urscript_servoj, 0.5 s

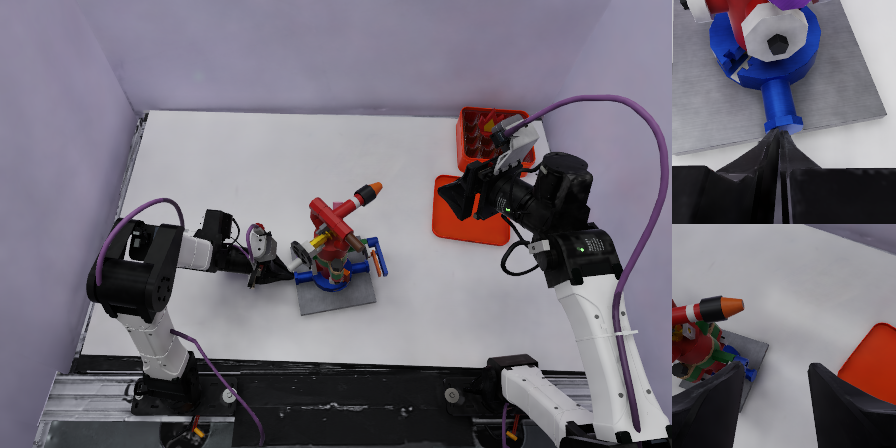R joints 6 55 66 -31 -27 0, 285 -193 338, 78 54 -32, 52 -84 -16, 45. L joints -9 104 36 5 71 59, 258 114 30, -1 -96 -29, -100 0 5, 0. Camera -166 15 965, 51 0 -86, 0 -100 0
servoj([0.1068, 0.9677, 1.1502, -0.5473, -0.4677, 0.0079]) # right
rq_move(123) # right
servoj([-0.1510, 1.8234, 0.6326, 0.0809, 1.2478, 1.0343]) # left
rq_move(255) # left

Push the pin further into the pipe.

rq_move(124) # right
servoj([-0.2067, 1.7981, 0.6018, 0.2166, 1.2397, 0.9494]) # left
